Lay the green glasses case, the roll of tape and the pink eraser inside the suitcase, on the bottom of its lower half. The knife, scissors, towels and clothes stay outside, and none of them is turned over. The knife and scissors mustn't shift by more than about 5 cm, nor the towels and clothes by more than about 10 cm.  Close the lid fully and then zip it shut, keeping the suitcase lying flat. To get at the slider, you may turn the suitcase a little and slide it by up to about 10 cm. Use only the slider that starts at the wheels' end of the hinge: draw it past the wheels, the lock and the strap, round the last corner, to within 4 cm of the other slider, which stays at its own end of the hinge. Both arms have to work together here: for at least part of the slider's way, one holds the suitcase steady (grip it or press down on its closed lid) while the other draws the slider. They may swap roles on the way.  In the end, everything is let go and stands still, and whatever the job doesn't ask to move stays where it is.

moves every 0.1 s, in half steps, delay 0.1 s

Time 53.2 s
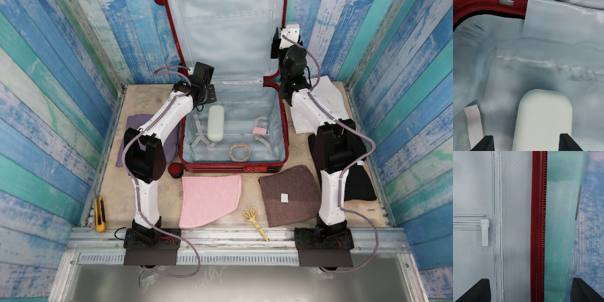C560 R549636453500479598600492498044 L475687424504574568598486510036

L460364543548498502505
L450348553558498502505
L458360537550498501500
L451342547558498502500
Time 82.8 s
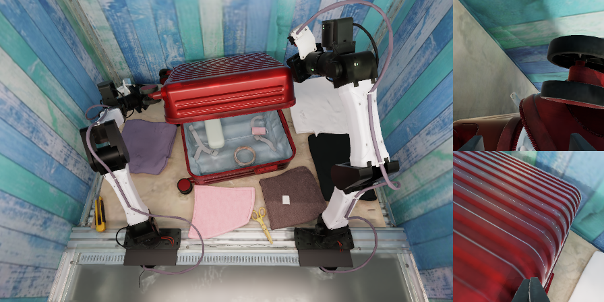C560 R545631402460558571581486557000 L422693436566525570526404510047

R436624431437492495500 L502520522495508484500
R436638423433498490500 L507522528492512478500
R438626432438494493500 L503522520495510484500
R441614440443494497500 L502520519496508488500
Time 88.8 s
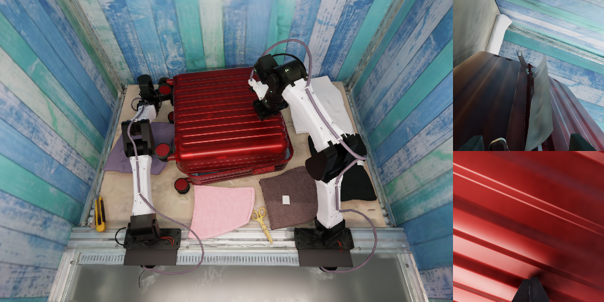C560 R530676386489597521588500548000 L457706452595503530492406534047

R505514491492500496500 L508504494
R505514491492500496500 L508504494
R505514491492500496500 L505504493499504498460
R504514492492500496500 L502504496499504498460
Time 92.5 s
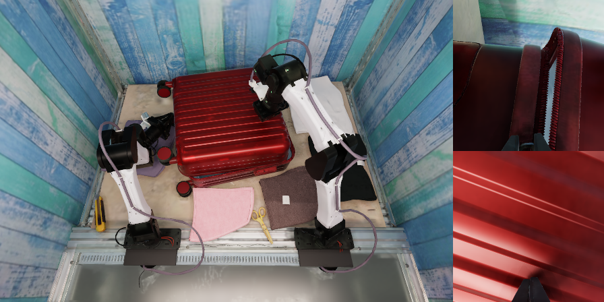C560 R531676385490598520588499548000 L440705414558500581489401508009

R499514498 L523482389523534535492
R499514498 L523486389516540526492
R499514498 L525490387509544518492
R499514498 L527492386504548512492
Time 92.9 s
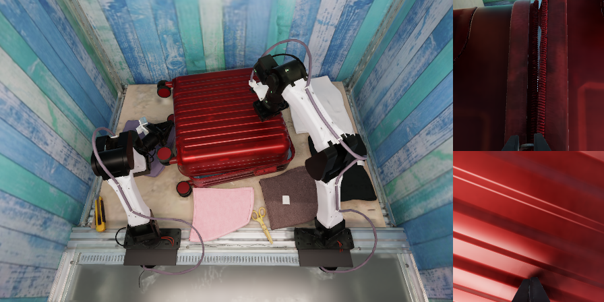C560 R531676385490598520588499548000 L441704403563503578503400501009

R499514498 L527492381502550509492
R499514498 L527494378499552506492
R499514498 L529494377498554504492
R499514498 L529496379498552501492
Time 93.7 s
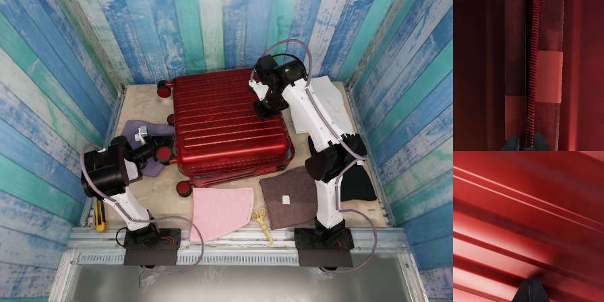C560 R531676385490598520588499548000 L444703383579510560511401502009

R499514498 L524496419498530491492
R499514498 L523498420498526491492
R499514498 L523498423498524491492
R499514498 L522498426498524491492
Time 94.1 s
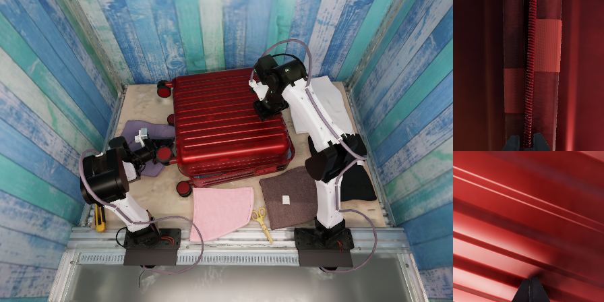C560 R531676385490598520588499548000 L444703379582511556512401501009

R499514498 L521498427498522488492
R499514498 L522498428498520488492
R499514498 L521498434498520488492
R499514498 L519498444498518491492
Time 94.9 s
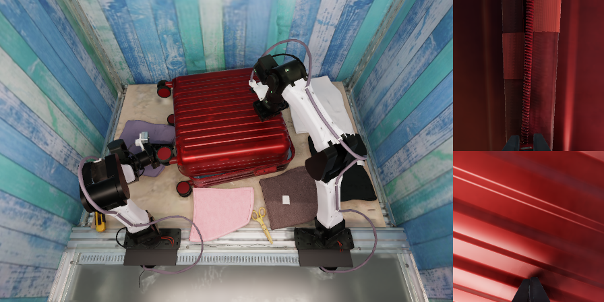C560 R531676385490598520588499548000 L445703374584511553512401501009

R499514498 L517498458500514490492
R499514498 L517498458497514490492
R499514498 L516498459497514490492
R499514498 L513498436498510491492
R499514498 L509498413498506491492
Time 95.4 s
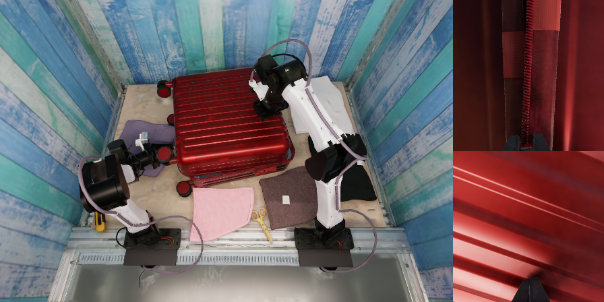C560 R531676385490598520588499548000 L445703374584511552512401501009

R499514498 L514498393497502490492
R499514498 L516498389497500490492
R499514498 L514496396497494497492
R499514498 L513494405498488504492
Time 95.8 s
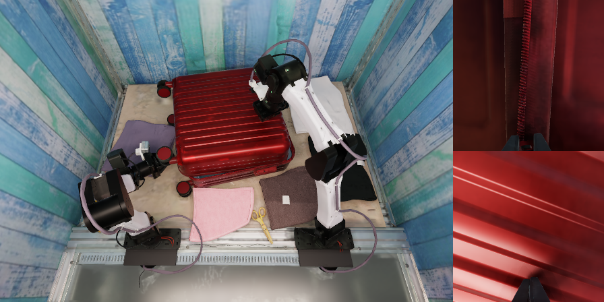C560 R531676385490598520588499548000 L447703362584511553512401503009

R499514498 L513492418497482515492
R499514498 L510492430496478521492
R499514498 L506490444494476525492
R499514498 L505490455495476529492
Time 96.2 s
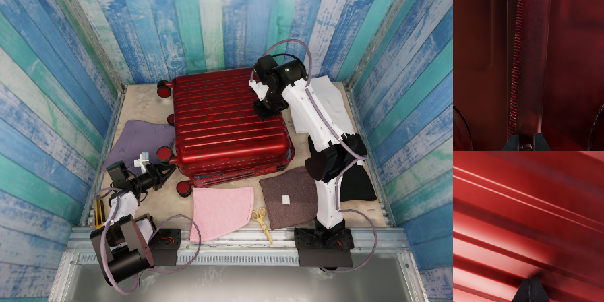C560 R531676385490598520588499548000 L450703351577521560522403506009

R499514498 L506490462495476532492
R499514498 L505488468496474534492
R499514498 L511490466494472533492
R497514497 L516490462492468535492
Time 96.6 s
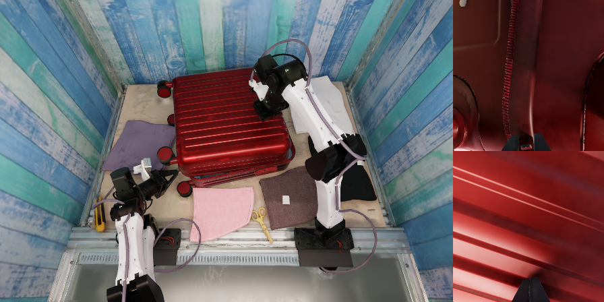C560 R531676385491598520588498548000 L453701345566535566537408511009

R495514497 L521490462492466535492
R495514497494500502500 L521488468491464533492
R492514496493498503500 L514488486489458532492
R492514496493498503500 L498486507491446533492
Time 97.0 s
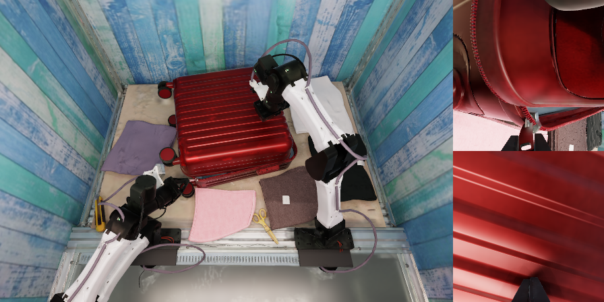C560 R532676385493598521588497547000 L464700336557550566555418514009

R490514498495498504500 L498486520493442526492
R492514499495498504500 L504486525498440514492
R490514500495498504500 L501492527508442494492
R490514500495498504500 L503496526515448477492
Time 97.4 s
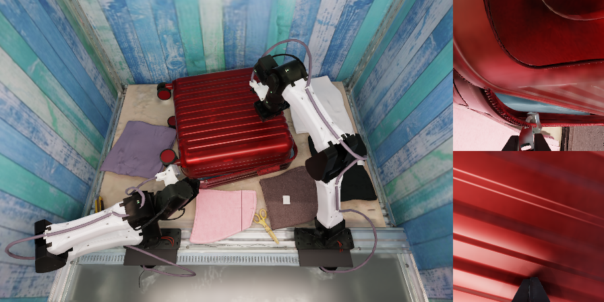C560 R532676385493598520588497547000 L473699335538560570565428526009

R490514500495498504500 L500498523520454464492
R490514500495498504500 L505502522523458458492
R490514500495498504500 L512502521523462456492
R490514500495498504500 L516502523519466457492
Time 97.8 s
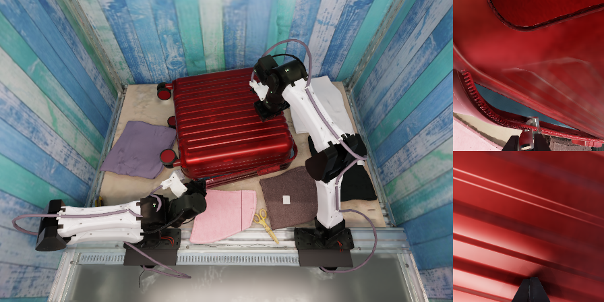C560 R532676385493598520588497547000 L477700335534550580552419528009

R490514500495498504500 L510500522516470462492
R490514500495498504500 L508498522511476466492
R490514500495498504500 L503498520509480470492
R490514500495498504500 L501498520506482472492
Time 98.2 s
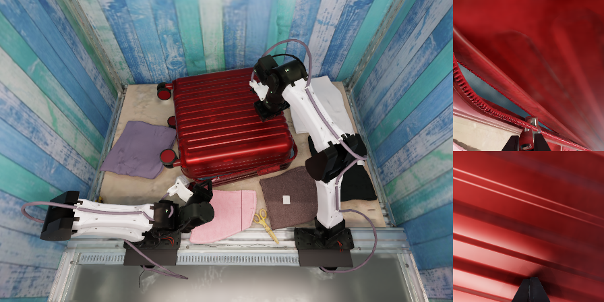C560 R532676385493598520588497547000 L483701336534539586539411524009

R490514500495498504500 L501496520506482475492
R490514500495498504500 L501496520507484477492
R490514500495498504500 L501496520507484477492
R490514500495498504500 L496496521507486479492
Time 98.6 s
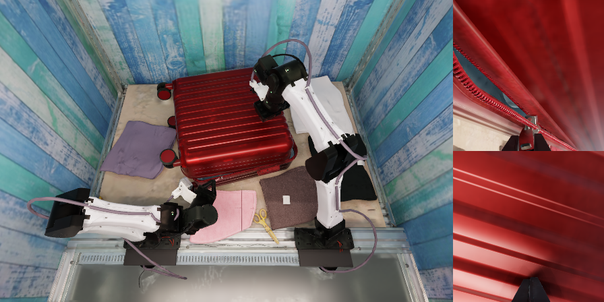C560 R532676385493598520588497547000 L486701336534533588532408523009

R490514500495498504500 L491494520503486485492
R490514500495498504500 L485494520503488487492
R490514500495498504500 L481494518501488492492
R490514500495498504500 L479496519501488492492
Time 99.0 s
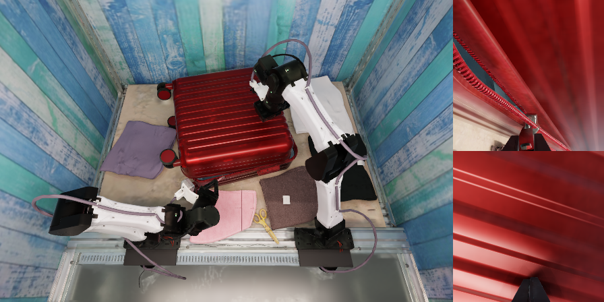C560 R532676385493598520588497547000 L487702336534531589528406522009

R490514500495498504500 L479498519501488494492
R490514500495498504500 L478498518501488494492
R490514500495498504500 L478498518501488494492
R490514500495498504500 L478496518501490494492
R487518500495498504500 L503500516504484489492
R486520501495498504500 L524500514509478485492
R481524502495498504500 L547496514507482477492
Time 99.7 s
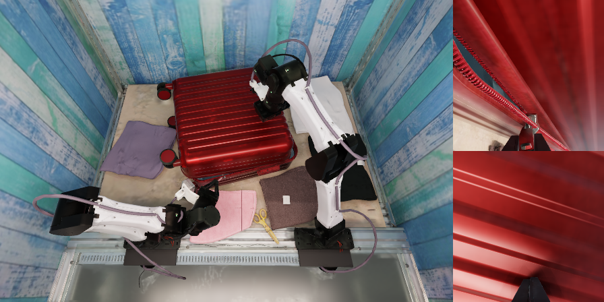C560 R532676385493598520588497547000 L489702337533529590526406521009

R480526503495500504500 L557494516504490476492
R480526503495500504500 L562496517497500480492
R480526501495498504500 L571496518493506482492
R480528501495498504500 L581496517496506485492
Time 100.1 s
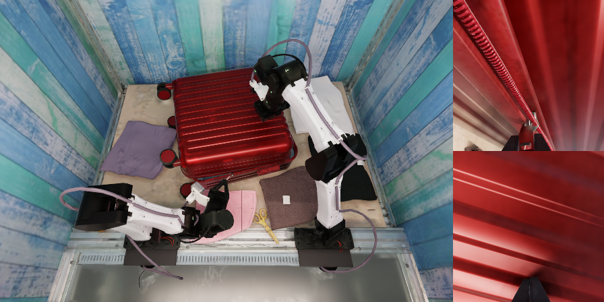C560 R532676385493598520588497547000 L497702337529522593516403518009

R480528501494498502500 L585498519500506484492
R480528501493498503500 L588498519503504485492
R480528501493498503500 L586498521506502488492
R481526502494498505500 L586496521502506490492
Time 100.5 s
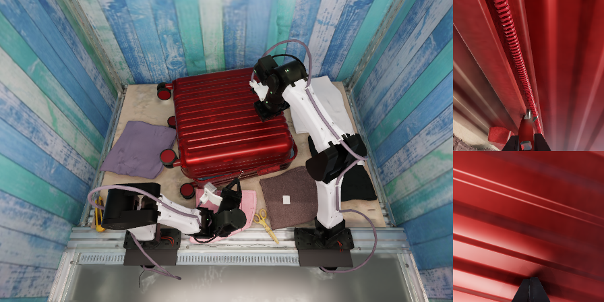C560 R532676385493598521588497547000 L508703339529518594507402516009

R480526503494498505500 L587496522501510494492
R480526503494498505500 L587496522497512497492
R481526502493498503500 L591496524496514498492
R480526501493498503500 L593496526496516498492
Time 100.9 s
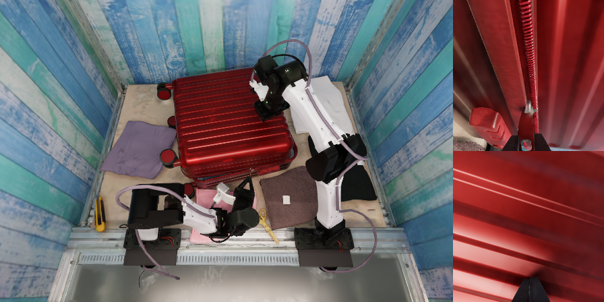C560 R532676385493598521588497547000 L519703340528514595501401514009

R480526503494498505500 L595496526495520497492
R480526503494498505500 L597496528495520497492
R480526503494498505500 L598496529496518498492
R478526502494498505500 L598496529497516500492
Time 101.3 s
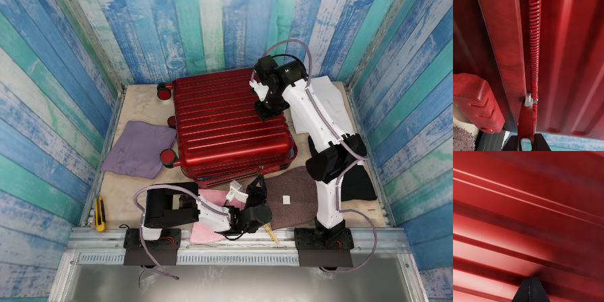C560 R532676385493598521588497547000 L530703342530513594497401515009

R480526503494498505500 L596498530497514500492
R481526502493498503500 L589498528498516501492
R480526501493498503500 L581498527497516503492
R480526503494498505500 L570498523498516504492
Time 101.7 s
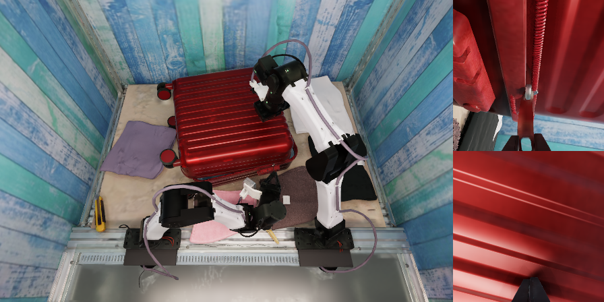C560 R532676385493598521588497547000 L542703345531512594493401514009

R480526503494498505500 L553500521498516507492
R480526503494498505500 L546500519498516507492
R480526503494498505500 L545500518498518507492
R480526503494498505500 L546500519498518507492
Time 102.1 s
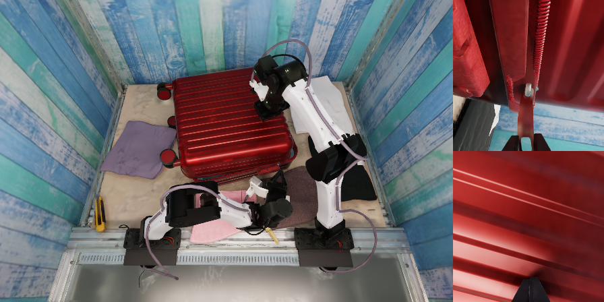C560 R532676385493598521588497547000 L547703346532511594492401515009

R480526501494498505500 L546500519498518507492
R480526501494498505500 L545500518499518508492
R480526501493498503500 L545500518499518508492
R480528501493498503500 L542502517499518508492
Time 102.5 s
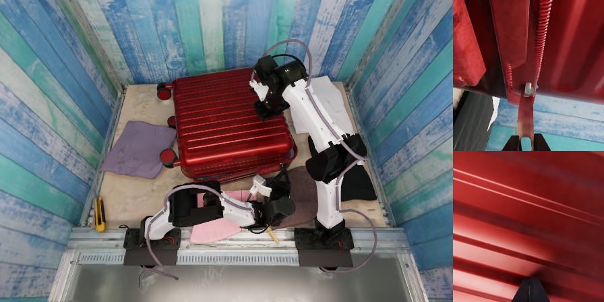C560 R532676385493598521588497547000 L550703347534511593491402515009

R480526501493498503500 L537502517499516508492
R480526503494498505500 L531502516499516508492
R480526503494498505500 L525502516499514508492
R480526503494498505500 L524502514499514508492
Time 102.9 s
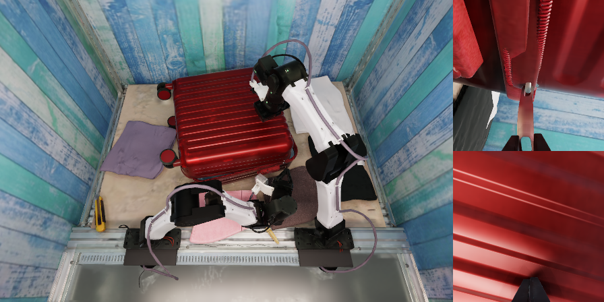C560 R532676385493598521588497547000 L552703348536511593491402515009

R480526503494498505500 L523502515500514510492
R480526503494498505500 L523502515500512510492
R481526502494498505500 L522502511499512508492
R481526502494498505500 L515502509501508507492
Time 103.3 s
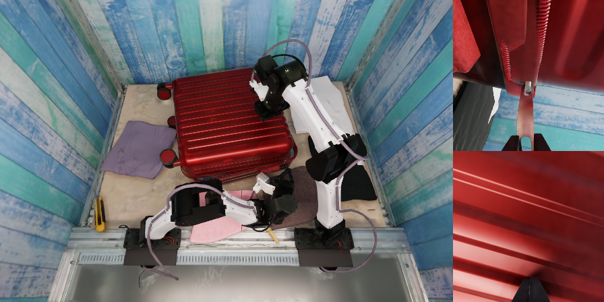C560 R532676385493598521588497547000 L554703348538512592492402516009

R480526501493498503500 L505502506501506507492
R480528501493498503500 L499502506
R480526501493498503500 L495502504
R480526503494498505500 L493502503
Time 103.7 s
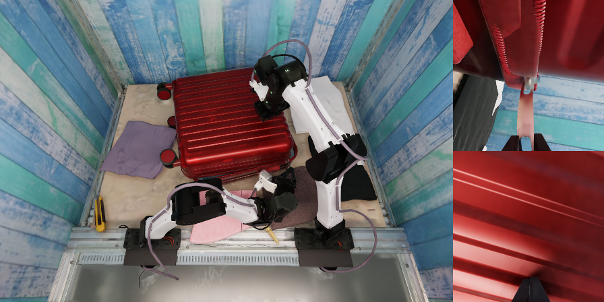C560 R532676385493598521588497547000 L556703348542513590495401516009

R480526503494498505500 L493502503
R480526503494498505500 L493502503
R480526503494498505500 L493502503500496500529
R480526503494498505500 L493502503500496500529
R480526501494498505500 L490498503500494497521
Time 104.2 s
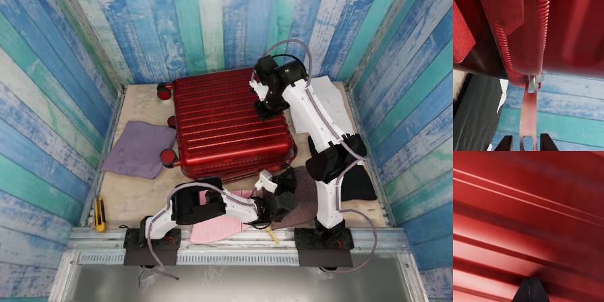C560 R532676385493598521588497547000 L557704348544514589499401517026

R480526501493498503500 L487490506501490492500
R480526501493498503500 L487488506501488492500
R481526502493498503500 L487488506501490492500
R480526503494498505500 L482476481502492490500
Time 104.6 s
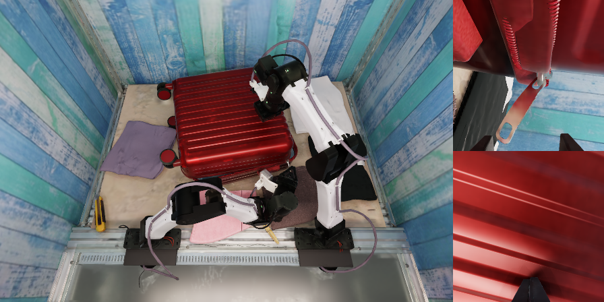C560 R532676385493598521588497546000 L557705348544515588500401517036

R480526503494498505500 L478462456502496490500
R486510501503498507500 L474450454503500495500
R490492500512498511500 L479428455503504495500
R494474499518498513500 L482408468505504496500
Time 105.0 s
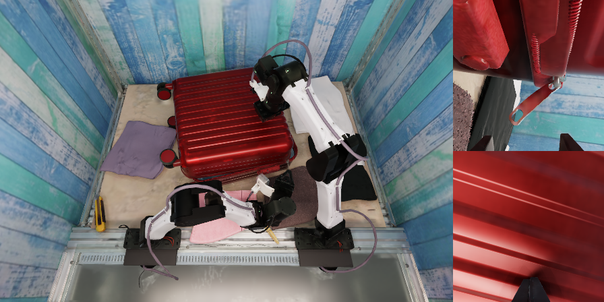C560 R532676385492597522589497546000 L553706345542516589503401516036

R500460500523498515500 L480412475506504501500
R502444499529500523500 L470412475508510519500
R503428497538500531500 L462410472512518534500
R524430491527504543500 L454400475513522541500
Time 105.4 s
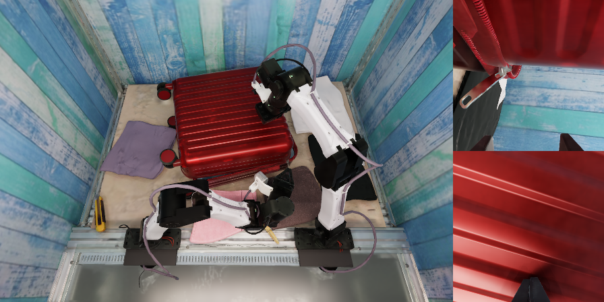C560 R532676384489596527589497546000 L550696342544515589506401514036

R539432491517506553500 L454398478514528546500
R552436494509510562500 L451414480513530548500
R548442487507506563500 L444432488514532553500
R534446472507502566514 L438446493514532556500
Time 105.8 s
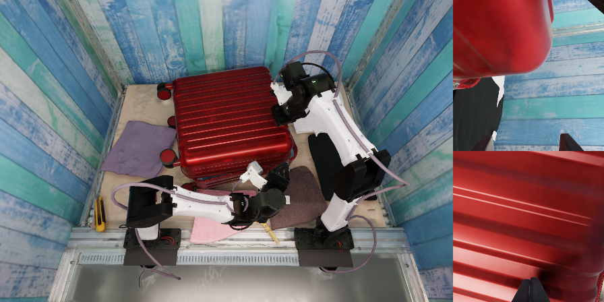C560 R543676380477594525592513536000 L543680340550518585524403506036

R528448465509498565508 L433448503514532556500
R524456460509496565517 L427452508514532556505
R523458461511496565511 L423456506513534554505
R504452476520492551508 L446476500510526541500
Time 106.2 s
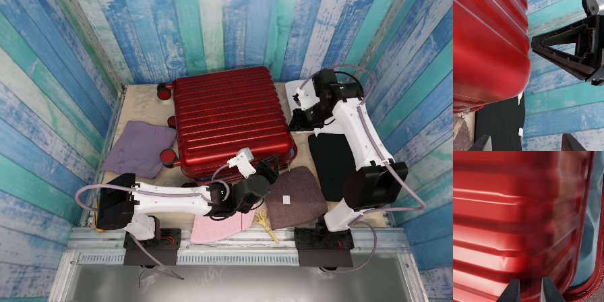C560 R554679373456588518589539523016 L532670342554525580547412496039

R500452477522494549515 L445482498509528539507
R501458473522494549515 L440486499508530542507
R500458477522494544508 L446486500508526535500
R507464479522498544516 L436472500508526532508
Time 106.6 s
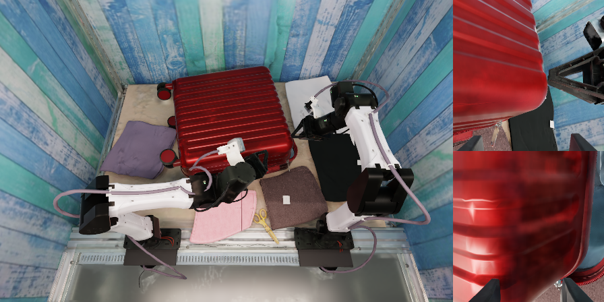C560 R558682368441579515580557515034 L523668345556533576562423487047

R503468475522500546515 L432476498509530534508
R502468478523500541508 L438480499505526529500
R505470481523504541515 L432474498507528528508
R502472480524504542515 L431476494507532531508
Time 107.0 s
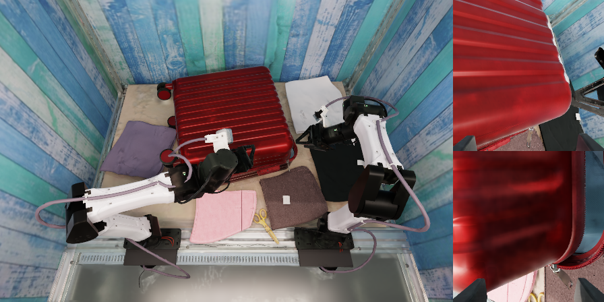C560 R562686363429569515571570508052 L512665348556539573572434480056

R502474480523504538508 L438476493509530527500
R501478482523506538509 L433468490510532525509
R499478483523508541509 L430464487510534525509
R500482484520510538505 L434462489509532521505
